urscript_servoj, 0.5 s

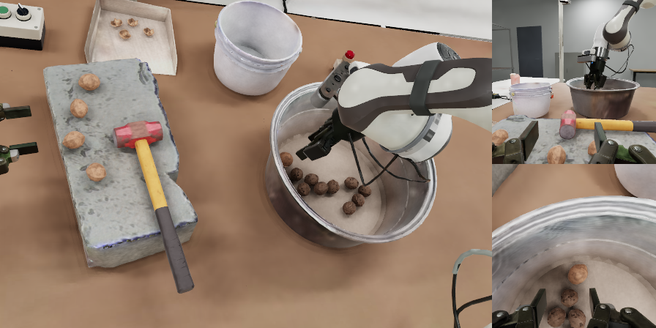R joints 34 2 -18 -148 38 158 -67, 468 -378 109, 16 27 -95, 77 -64 -5, 53. L joints -95 41 67 -152 -144 75 146, 420 142 196, 24 -97 -1, -97 -24 0, 66. Camera -18 11 847, 49 -28 -83, -12 -96 25
servoj([0.5997, 0.0299, -0.3214, -2.5783, 0.6593, 2.7553, -1.1656]) # right
rq_move(101) # right
servoj([-1.6585, 0.7199, 1.1728, -2.6526, -2.5132, 1.3039, 2.5410]) # left
rq_move(64) # left

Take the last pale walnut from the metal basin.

servoj([0.5585, 0.1127, -0.2813, -2.5552, 0.9719, 2.7918, -1.5883]) # right
rq_move(103) # right
servoj([-1.6550, 0.7214, 1.1711, -2.6492, -2.5123, 1.3025, 2.5409]) # left
